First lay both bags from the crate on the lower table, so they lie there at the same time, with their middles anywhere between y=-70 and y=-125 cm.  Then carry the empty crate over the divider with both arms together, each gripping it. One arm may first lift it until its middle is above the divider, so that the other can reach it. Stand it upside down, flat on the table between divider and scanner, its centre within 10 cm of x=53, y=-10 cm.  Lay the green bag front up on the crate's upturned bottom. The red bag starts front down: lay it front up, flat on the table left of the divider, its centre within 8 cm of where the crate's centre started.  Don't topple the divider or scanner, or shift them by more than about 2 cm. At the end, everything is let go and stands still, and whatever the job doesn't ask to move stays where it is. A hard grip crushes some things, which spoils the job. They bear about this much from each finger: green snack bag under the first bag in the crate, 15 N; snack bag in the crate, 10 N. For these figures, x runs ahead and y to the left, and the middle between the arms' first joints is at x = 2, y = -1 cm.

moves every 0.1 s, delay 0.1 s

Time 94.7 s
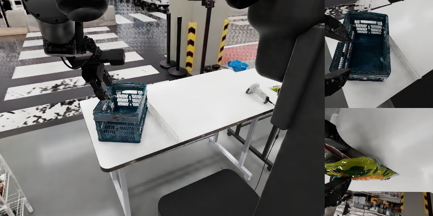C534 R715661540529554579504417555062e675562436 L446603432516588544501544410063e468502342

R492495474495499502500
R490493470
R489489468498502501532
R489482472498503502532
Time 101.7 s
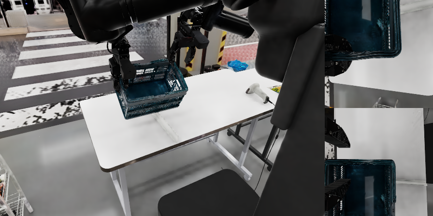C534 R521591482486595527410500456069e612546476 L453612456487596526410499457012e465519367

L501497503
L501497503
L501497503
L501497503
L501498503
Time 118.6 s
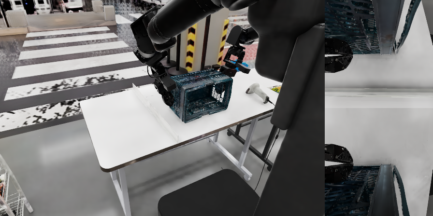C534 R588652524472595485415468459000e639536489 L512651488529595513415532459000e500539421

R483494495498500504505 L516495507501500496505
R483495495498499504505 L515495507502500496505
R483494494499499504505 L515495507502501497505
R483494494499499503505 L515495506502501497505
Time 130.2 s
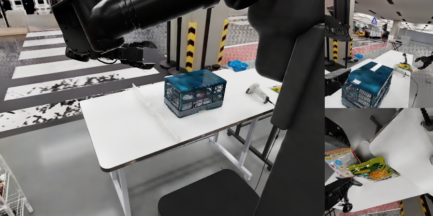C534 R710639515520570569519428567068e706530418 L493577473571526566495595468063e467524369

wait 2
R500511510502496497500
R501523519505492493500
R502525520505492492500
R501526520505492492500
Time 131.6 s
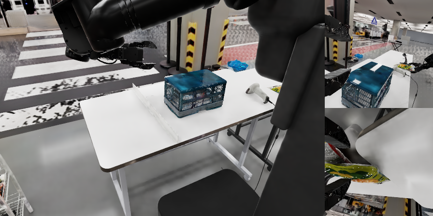C534 R713660537516556582490419557068e689552438 L493577473571526566495595468063e467524369

R501503516
R501504514
R500503515
R501502513
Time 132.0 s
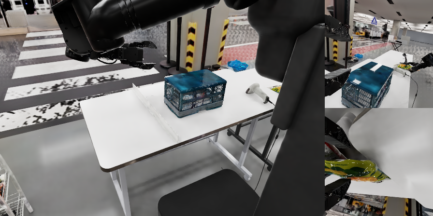C534 R713661542516555582490419557068e683555444 L493577473571526566495595468063e467524369

R501502509
R500502508
R500501508
R500501508
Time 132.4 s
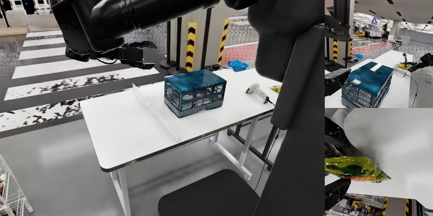C534 R714662546516556582490419557068e677557450 L493577473571526566495595468063e467524369

R503498505505506503495
R504496503509512507495
R501498501506508506495
R501498502502502502495
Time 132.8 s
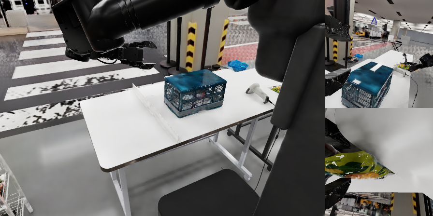C534 R714662546521551584501414552064e672558453 L493577473571526566495595468063e467524369

R502498502501500500495
R501499501500500499495e504500497
R499500501500500500495e505500495
R496500501499497498495
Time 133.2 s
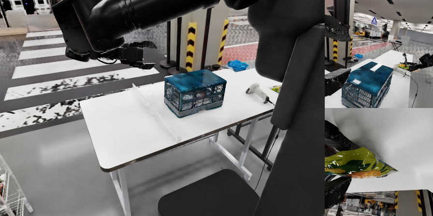C534 R715661547521550584501414551058e671558454 L493577473571526566495595468063e467524369

R501500499500500500495e503501495
R501500499500500500495
R502500499500501500495
R499501500500500500495
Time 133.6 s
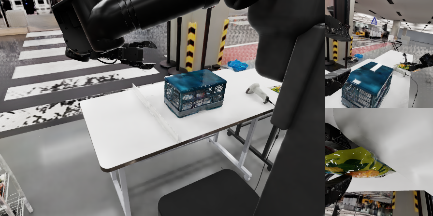C534 R715661547521550584501414551054e672558454 L493577473571526566495595468063e467524369

R499501500500500500495
R500500500500500500495e502501497
R499501499500500500495e503500495
R499501499499499499495e503501495
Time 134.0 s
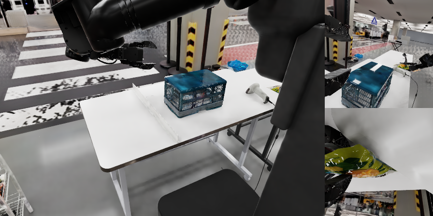C534 R715661547521550584501414551048e672558454 L493577473571526566495595468063e467524369

R500500500500500500495e502501496
R500500499500501501495
R501500500500501501495
R500500500500500500495e499501500
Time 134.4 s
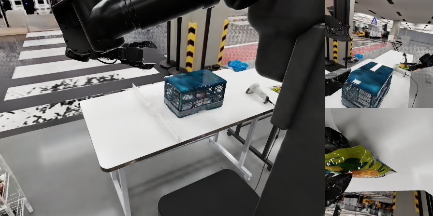C534 R715661547521550584501414551045e672558453 L493577473571526566495595468063e467524369

R501500500500500499508
hold
hold
hold
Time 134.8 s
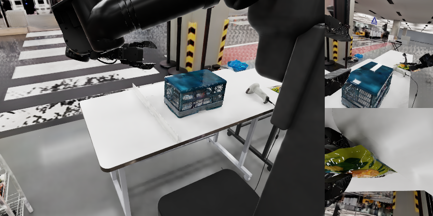C534 R715661547521550584501414551045e672558453 L493577473571526566495595468063e467524369

hold
R500500500500500500505
hold
hold
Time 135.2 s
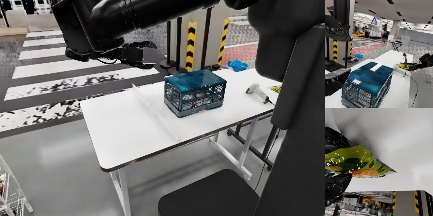C534 R715661547521550584501414551045e672558453 L493577473571526566495595468063e467524369

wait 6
R500499500
R500498500
R500497500
R500496500
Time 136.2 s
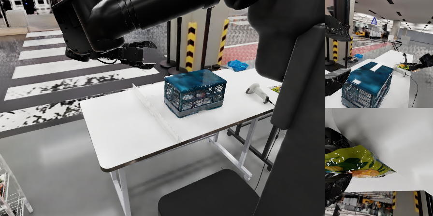C534 R715661546521551584501414552044e675558451 L493577473571526566495595468063e467524369

R500495501
R501495501
R501492503503501501500
R501489504505501501500
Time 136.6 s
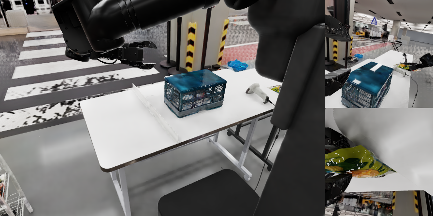C534 R714660546521550584502414551044e678557448 L493577473571526566495595468063e467524369

R501485505508502502500
R501483506510503502500
R498481505510502503500
R494480503509501503500
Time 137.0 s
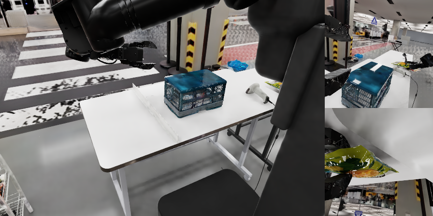C534 R714654548522540589506408540044e680557445 L493577473571526566495595468063e467524369

R491473500509499501500
R488466498508497500500
R483460495507494500500
R480456493506492500500
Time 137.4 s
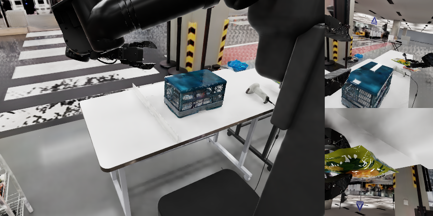C534 R708640547517530594505404529044e690551436 L493577473571526566495595468063e467524369

R475457493505491500500
R472459494505491499500
R467464496504489499500
R463468497503487499500
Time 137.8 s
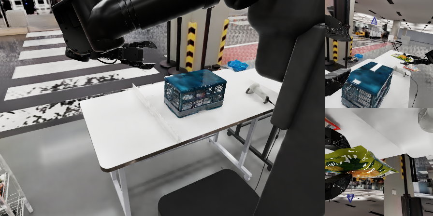C534 R698626544505524597502403524044e699542431 L493577473571526566495595468063e467524369

R458472499502485500500
R453476500502484500500
R447480502501483500500
R444483503500482500500
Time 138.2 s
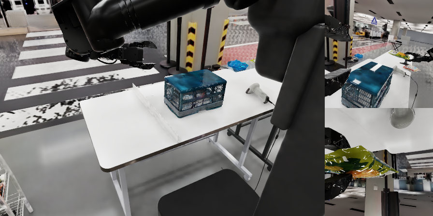C534 R677616544481523595495403522044e704533433 L493577473571526566495595468063e467524369

R442484503500481500500
R442485503499481500500
R442486503499481500500
R442484504500480500500
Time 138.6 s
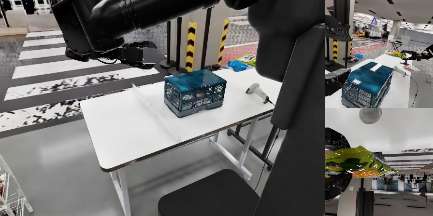C534 R656612545459524588489403522044e705529439 L493577473571526566495595468063e467524369

R442486501500481500500
R444486499500482500500
R443487494500481500500
R443487492500481500500
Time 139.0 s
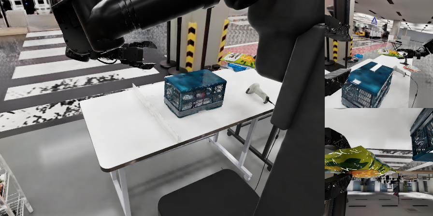C534 R631607542434526570482403518044e703527448 L493577473571526566495595468063e467524369

R445489490499482499500
R445490488500482499500
R444489484500482499500
R445490483500483499500
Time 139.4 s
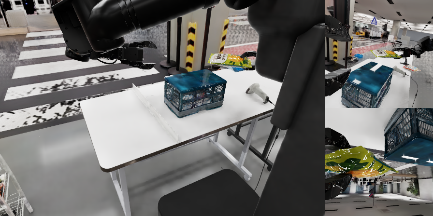C534 R609605536419529550475404515044e700530453 L493577473571526566495595468063e467524369

R444490482500482500500
R444490482500482500500
R446490484500483499500
R445489483500483500500
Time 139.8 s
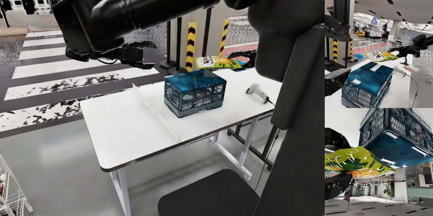C534 R590604528410532530469405510044e694535458 L493577473571526566495595468063e467524369

R445488483500482500500
R445489483500482499500
R452489488500485500500
R459490489500487501505
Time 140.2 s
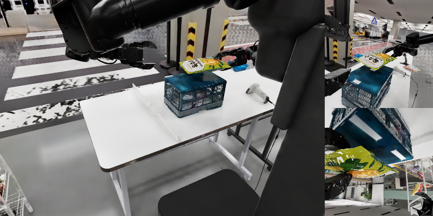C534 R567601519406534504466406502044e682542466 L493577473571526566495595468063e467524369

R470493493501491500500
R477494495501494500500
R488496498500497500500
R496497499
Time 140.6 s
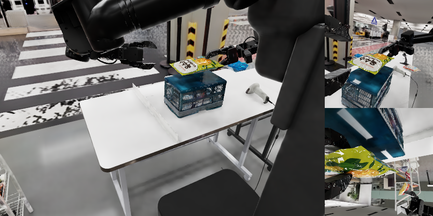C534 R560600516406535497465406499044e675544470 L493577473571526566495595468063e467524369

R499497500
R499497500
R499497500
R499497500
R499498500
hold
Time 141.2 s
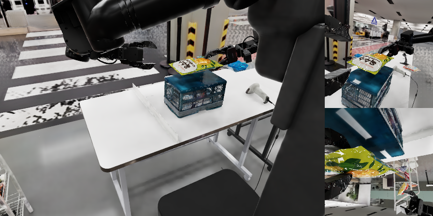C534 R560600516406534496466406500044e674545471 L493577473571526566495595468063e467524369

hold
R500509501
R500519500
R500526499
R499526498
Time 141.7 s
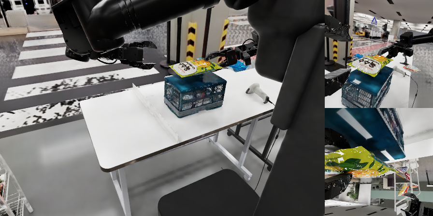C534 R560606517406534497466406499044e673546471 L493577473571526566495595468063e467524369

R499515499500500500514
R499506499500500500514
R499501500500500500511
R499502500
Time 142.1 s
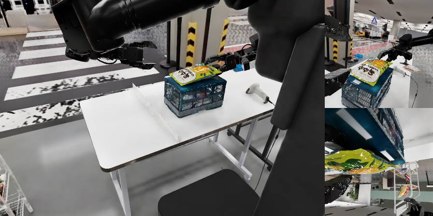C534 R560610516406534497466406499056e671547471 L493577473571526566495595468063e467524369

R514500500
R528497500
R537497501
R536496500
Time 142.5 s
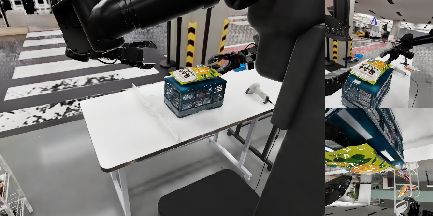C534 R569608517406534497466406499057e676544469 L493577473571526566495595468063e467524369

R534500502499506499500
R533503505499512499500
R532508504499516498500
R532509504499518498500
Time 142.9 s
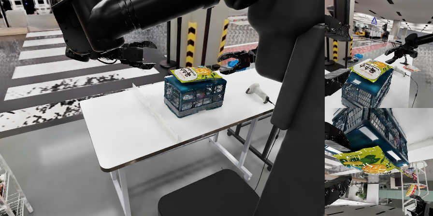C534 R583608522407534515466406506057e688538463 L493577473571526566495595468063e467524369

R531509503498518498500
R531510503498518498500
R531509504499518498500
R530509503498518499500
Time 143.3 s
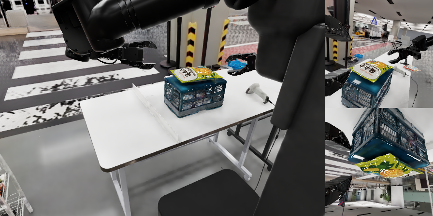C534 R595610525414536537467407515057e697533456 L493577473571526566495595468063e467524369

R530508504498518499500
R531508505499518498500
R530507505499518498500e508501478
R529507505499519499500e506505476
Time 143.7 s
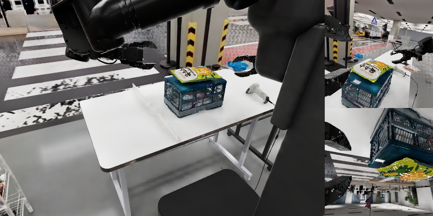C534 R607612529428538558471407524057e701531449 L493577473571526566495595468063e467524369

R530507506498520500500
R530506506498519499500
R531506506499518499500
R531507505498518499500
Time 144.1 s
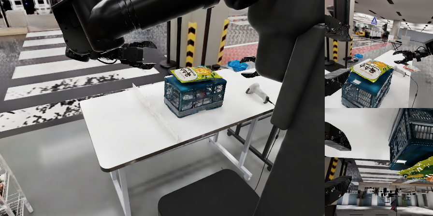C534 R622615534450540577479408534057e702534439 L493577473571526566495595468063e467524369

R535508502497519499500
R537507499497519500500
R542510495496518500500
R545510493496518500500
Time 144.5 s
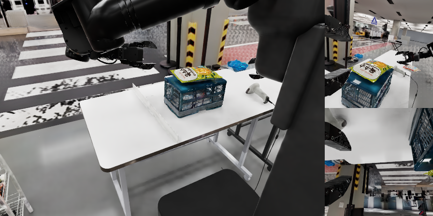C534 R635617534470543585488410541057e702537432 L493577473571526566495595468063e467524369

R550511490495518500500
R552511486494517501500
R555511485494517500500
R556511485494518500500
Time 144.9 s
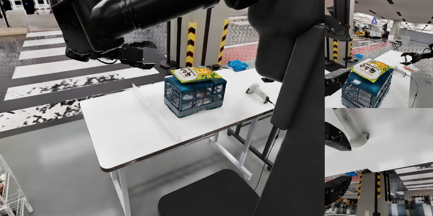C534 R659622529494551586502414551057e703537422 L493577473571526566495595468063e467524369

R555512484494518501500
R556511485494517501500
R557511485494517500500
R559511485494518500500
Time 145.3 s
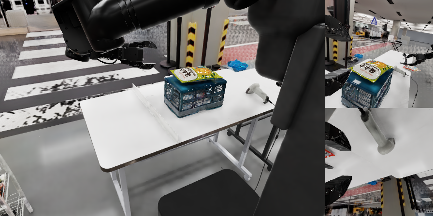C534 R681627523514558580517419556057e702537415 L493577473571526566495595468063e467524369

R557512484493518501500
R558511484494517500500
R558510485494517500500
R558512483493518500500
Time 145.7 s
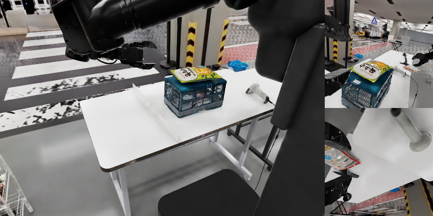C534 R701631518530565570530424558057e701538412 L493577473571526566495595468063e467524369

R550508487495516500500
R541507489496513500500
R531506492497509500500
R523504494498507500500
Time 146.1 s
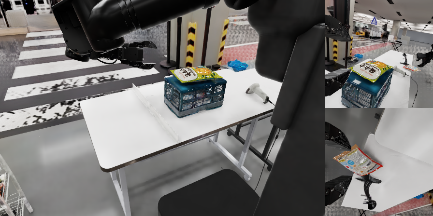C534 R719634513542569558541428556057e700540411 L493577473571526566495595468063e467524369

R512503496499504500500
R505502497
R502502498
R501501498
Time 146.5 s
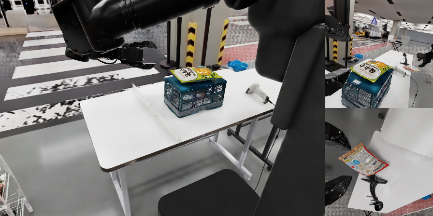C534 R721635513544569557542428555057e699541412 L493577473571526566495595468063e467524369

R501501498
R501501498
R502515502502502499500
R504530505503504497500
R502531503503503497500
R501530505503503497500
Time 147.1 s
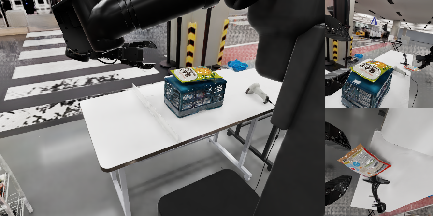C534 R723643514548566558542425551057e694547415 L493577473571526566495595468063e467524369

R504533506504504497500
R502529505503503498500
R503529505503503497500
R505532508504504496500
